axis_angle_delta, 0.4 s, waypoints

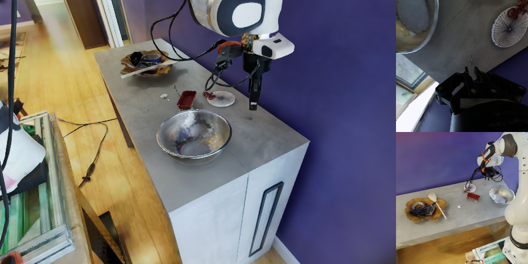R 630 -131 64, 3 -3 -100, 69 72 0, 23. Camera 199 -530 439, 38 67 -64, 84 -53 -6

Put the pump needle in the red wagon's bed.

position: 0.5 0.6 -3.2; rotation: 0.53 0.48 -0.70 3.7; gripper: 2.4
